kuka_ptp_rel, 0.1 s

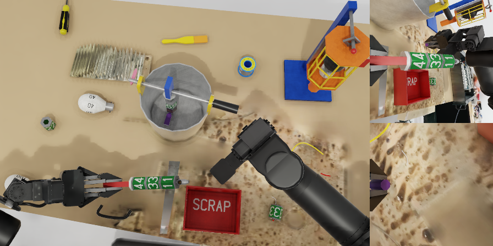R joints -31 -35 56 -100 67 4 88, 423 -171 42, 24 -22 -95, 68 74 -1, 14. L joints 33 46 3 -113 14 -17 -56, 261 175 136, 21 -91 -37, -97 -15 -18, 12. Camera 159 1 1087, 27 3 -96, 10 -99 0

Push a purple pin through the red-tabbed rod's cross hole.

R: PTP_REL {A1 0.95, A2 -1.80, A3 -2.35, A4 -5.26, A5 -3.36, A6 0.55, A7 0.78}
R: GRIP(0.0)
L: GRIP(0.0)
